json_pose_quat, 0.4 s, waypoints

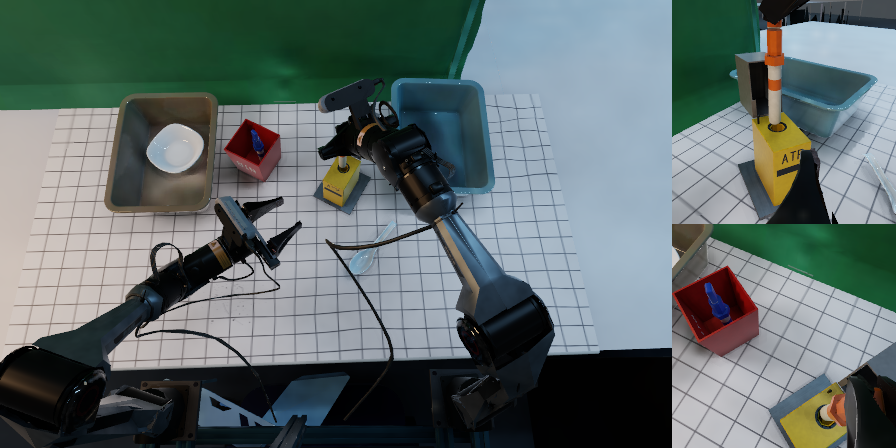R 472 -64 253, 63 31 -71, 44 -90 0, 7. L 332 46 187, 56 -82 -13, -82 -57 -1, 54. Camera 73 -32 878, 33 -2 -94, -3 -100 1
{"right": {"position": [0.472, -0.064, 0.253], "rotation": [0.087, -0.901, -0.210, -0.370], "gripper": 0.007}, "left": {"position": [0.332, 0.046, 0.187], "rotation": [0.305, 0.665, -0.351, 0.585], "gripper": 0.054}}

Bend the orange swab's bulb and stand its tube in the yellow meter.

{"right": {"position": [0.469, -0.065, 0.237], "rotation": [0.087, -0.902, -0.210, -0.367], "gripper": 0.000}, "left": {"rotation": [0.304, 0.665, -0.351, 0.585], "gripper": 0.055}}
